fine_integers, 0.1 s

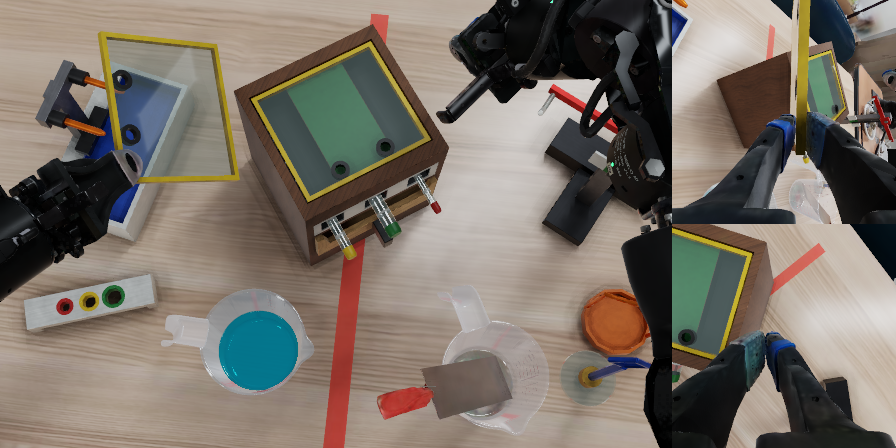R 468 -68 228, 34 45 -83, 80 -60 1, 0. L 334 175 228, 75 -47 -47, 7 -65 76, 5. Camera 132 -12 818, 28 4 -96, 13 -99 0
46811,-6762,22848,-24835,-12499,-7650,0,33375,17550,22784,21407,5155,9321,534

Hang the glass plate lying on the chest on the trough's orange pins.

46827,-6778,22855,-24844,-12493,-7656,0,34018,18880,23318,22825,3837,9504,0
